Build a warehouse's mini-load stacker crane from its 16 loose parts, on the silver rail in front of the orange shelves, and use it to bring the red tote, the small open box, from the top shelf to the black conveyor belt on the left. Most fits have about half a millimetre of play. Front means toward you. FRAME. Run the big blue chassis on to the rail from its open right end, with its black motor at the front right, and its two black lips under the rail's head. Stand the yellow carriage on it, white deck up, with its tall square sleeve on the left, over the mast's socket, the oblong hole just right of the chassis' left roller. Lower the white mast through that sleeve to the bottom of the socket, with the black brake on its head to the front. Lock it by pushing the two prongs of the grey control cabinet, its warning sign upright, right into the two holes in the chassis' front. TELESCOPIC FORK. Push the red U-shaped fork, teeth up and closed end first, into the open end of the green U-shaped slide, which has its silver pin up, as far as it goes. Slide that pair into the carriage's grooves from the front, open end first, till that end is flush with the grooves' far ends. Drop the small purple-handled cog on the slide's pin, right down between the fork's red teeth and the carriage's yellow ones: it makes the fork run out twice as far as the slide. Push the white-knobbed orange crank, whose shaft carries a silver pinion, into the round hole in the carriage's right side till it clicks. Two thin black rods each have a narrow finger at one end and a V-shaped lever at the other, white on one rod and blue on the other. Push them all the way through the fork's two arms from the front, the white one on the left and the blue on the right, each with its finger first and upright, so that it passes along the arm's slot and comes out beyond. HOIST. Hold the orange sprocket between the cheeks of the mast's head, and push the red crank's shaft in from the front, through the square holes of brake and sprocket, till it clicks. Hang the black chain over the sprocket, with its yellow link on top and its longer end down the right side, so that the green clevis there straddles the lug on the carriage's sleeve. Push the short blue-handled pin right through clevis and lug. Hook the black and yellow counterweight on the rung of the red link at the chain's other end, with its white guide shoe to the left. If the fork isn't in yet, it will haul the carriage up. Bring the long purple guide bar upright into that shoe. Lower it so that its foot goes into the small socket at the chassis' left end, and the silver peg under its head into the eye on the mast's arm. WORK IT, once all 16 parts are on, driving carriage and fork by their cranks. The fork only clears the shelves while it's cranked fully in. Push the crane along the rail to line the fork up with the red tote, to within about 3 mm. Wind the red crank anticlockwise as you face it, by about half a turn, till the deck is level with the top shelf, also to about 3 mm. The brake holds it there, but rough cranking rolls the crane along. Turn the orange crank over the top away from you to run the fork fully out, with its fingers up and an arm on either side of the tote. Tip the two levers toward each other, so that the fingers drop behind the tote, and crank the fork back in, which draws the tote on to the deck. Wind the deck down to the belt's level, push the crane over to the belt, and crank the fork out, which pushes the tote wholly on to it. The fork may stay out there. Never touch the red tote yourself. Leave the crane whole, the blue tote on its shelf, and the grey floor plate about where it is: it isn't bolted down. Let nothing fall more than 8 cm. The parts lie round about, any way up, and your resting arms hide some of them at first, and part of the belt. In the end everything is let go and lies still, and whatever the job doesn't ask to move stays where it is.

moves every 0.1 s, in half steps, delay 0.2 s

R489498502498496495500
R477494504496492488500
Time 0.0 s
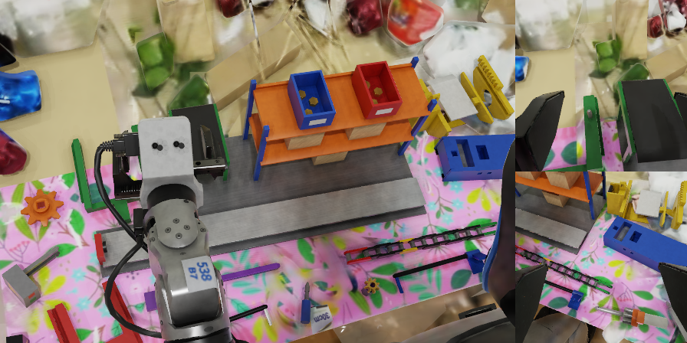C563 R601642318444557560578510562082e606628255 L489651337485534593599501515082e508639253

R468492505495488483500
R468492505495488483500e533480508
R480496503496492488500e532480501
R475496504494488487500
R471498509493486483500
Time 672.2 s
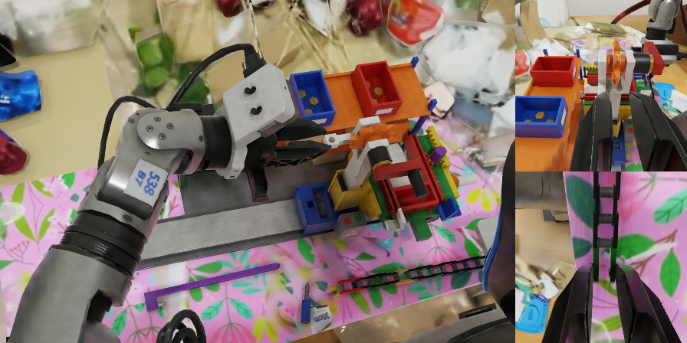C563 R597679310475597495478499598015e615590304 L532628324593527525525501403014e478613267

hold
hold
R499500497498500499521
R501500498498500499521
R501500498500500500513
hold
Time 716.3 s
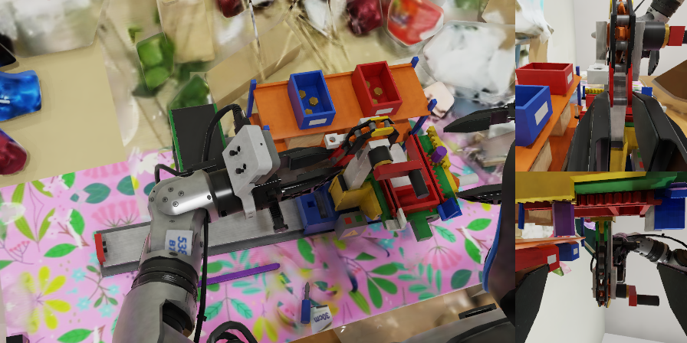C563 R572645330406535498502499400080e614599304 L538640325595487529530500405016e494629268

L506502496
L506502496
L506502496
L504502495
L501502496
L501502496
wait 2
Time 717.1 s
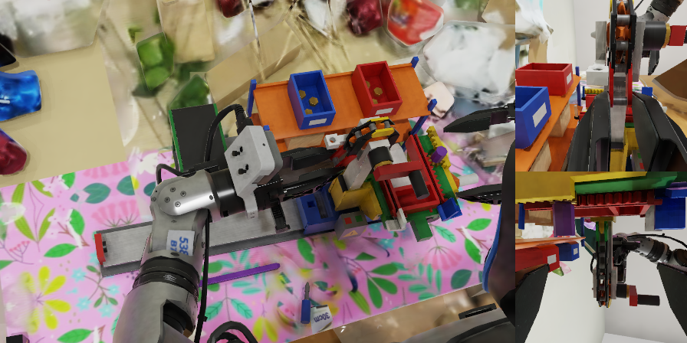C563 R572645330406535498502499400080e614599304 L539640325595487529530501404016e494629268

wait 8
L501500498498502499514
L501500498498502499511
L500500500498500499507
hold
L499498504
L497498503
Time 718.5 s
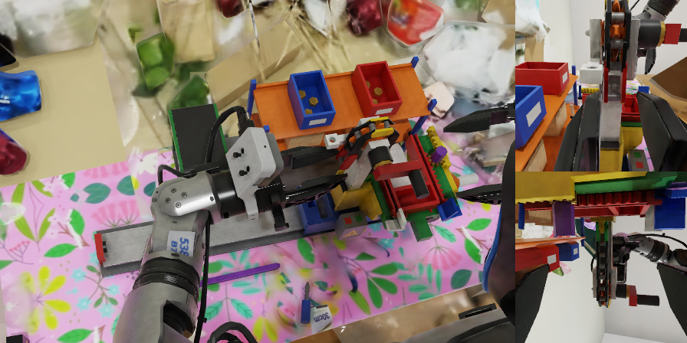C563 R572645330406535498502499400080e614599304 L539641324595487528528500404025e494629268

L497498503
L499498504
L499498504
L499498504
L499498504
L499498504
L498500506
L498500506
L496500505
L497498503
L499496504
L498496506
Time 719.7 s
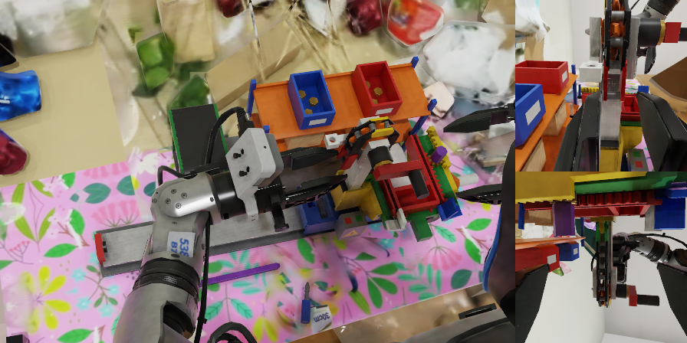C563 R572645330406535498502499400080e614599304 L539641324595487528528500404025e494629268

L499498504
L499498504
L498498506
L499498504
L499498504
L498498506
L499498504
L497498503
L496498505
L499498504
L498498506
L498498506
L499498504
L487498502
L475500497
L456502493
L442504490
L458506481504510508500
L482506472505522515500
L498508470507530522500
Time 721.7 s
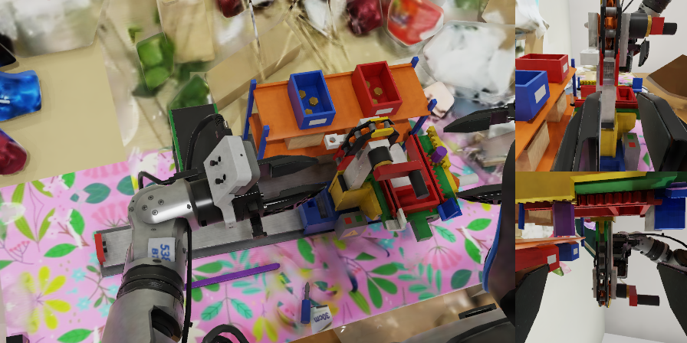C563 R572645330406535498502499400080e614599304 L532642321596489525525500403025e492628267

L505514468508534526500
L505516470509534529500
L502518471508532531500
L501516473508532531500
L504514472509534529500
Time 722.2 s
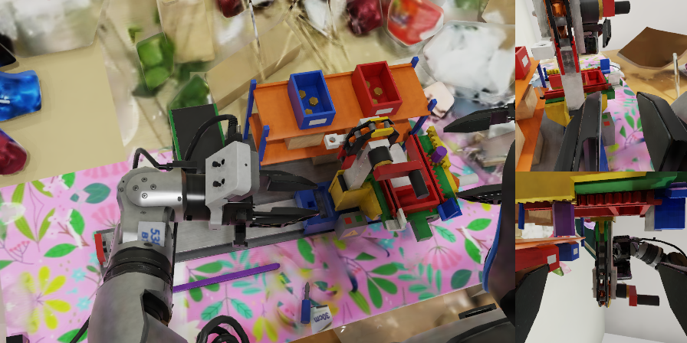C563 R572645330406535498502499400080e614599304 L532645313600507500499508400025e490625270

L505514474511532528500
L503516474511532529500e486468521
L503514475512532530505e484464522
L503514475511530528505
L507514475512530526500
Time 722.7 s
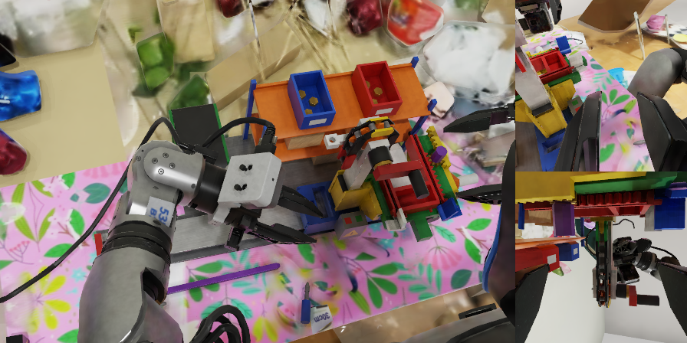C563 R572645330406535498502499400080e614599304 L533648307592531475470512405027e488621274

L501514479516530527500
L502514482518528528500
L500514483519528528500e489466517
L502514484519528528500e491462520
L502514482519528528500
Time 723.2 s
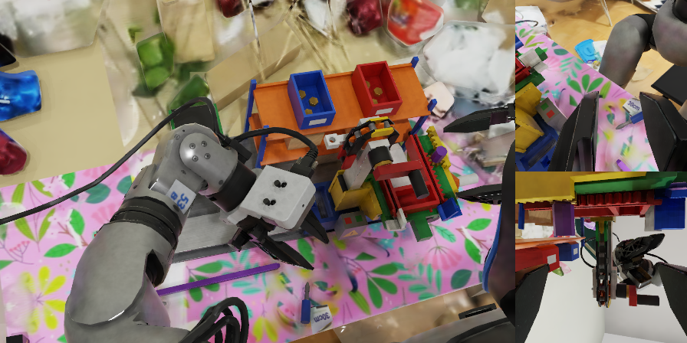C563 R572645330406535498502499400080e614599304 L534652301575552459446513417029e486616277

L503518480520528526500
L501516485522526527500
L500514489525526526500
L501512492525526524500
L501514492527526525500e501472515
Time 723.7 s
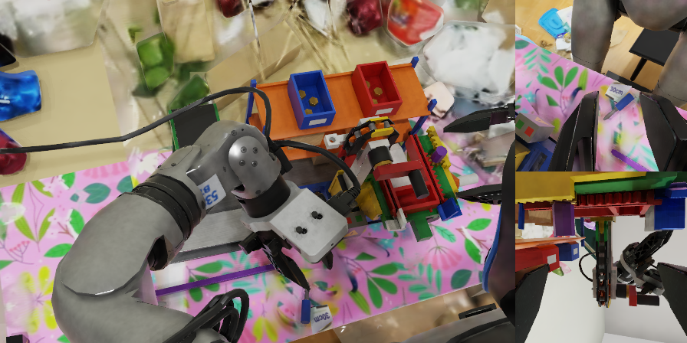C563 R572645330406535498502499400080e614599304 L534656295551572453425510434029e485610280

L503514492528526523500e502472518
L502516490528526523500
L501516492529526521500
L502514494532526518500
L503514497534526517500
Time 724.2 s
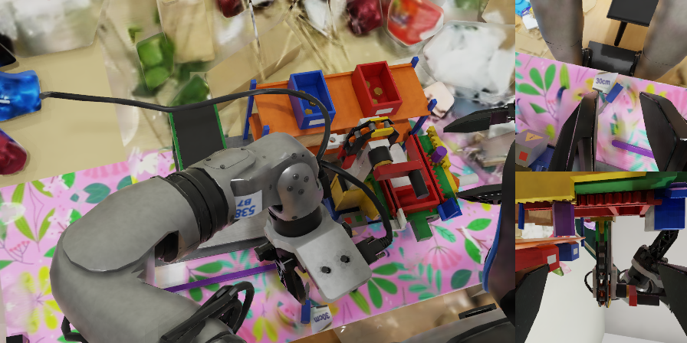C563 R572645330406535498502499400080e614599304 L534659292527587460411506455029e486606283

L503514499534528517500
L504514501535528515500
L501514503536528513500
L501514503536528511500
L502514505537528509500
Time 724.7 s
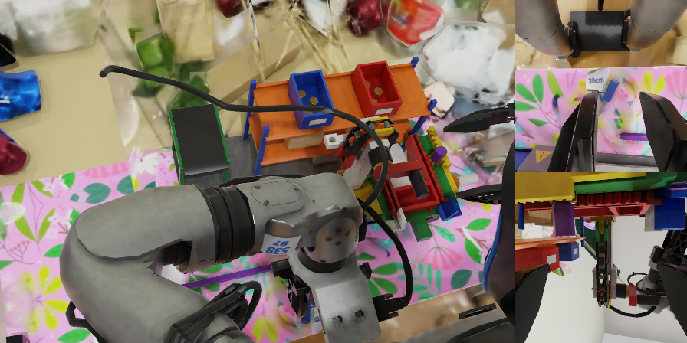C563 R572645330406535498502499400080e614599304 L534663289508597477403503477029e488606284

L502516505536528507500
L501516504535526504500
L501516504533526502500
L502510507525520501500
L503510510524520498500e503500503
